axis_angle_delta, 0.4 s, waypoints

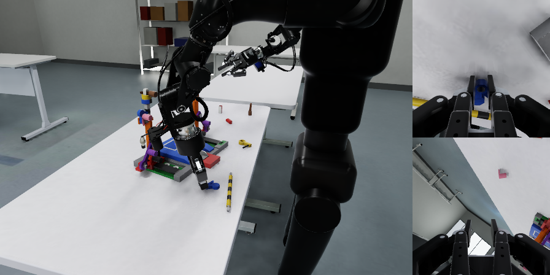R 459 -366 207, 74 52 -42, -65 40 -65, 31. L 303 247 17, -21 -15 -97, 58 -81 0, 17. Camera 28 912 470, 34 -85 -40, -93 -37 0

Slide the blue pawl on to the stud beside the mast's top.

right position: 0.3 5.4 3.0; rotation: 0.47 -0.73 0.50 7.9; gripper: 3.2
left position: 1.1 -1.9 6.1; rotation: -0.68 -0.27 0.68 4.5; gripper: 0.0
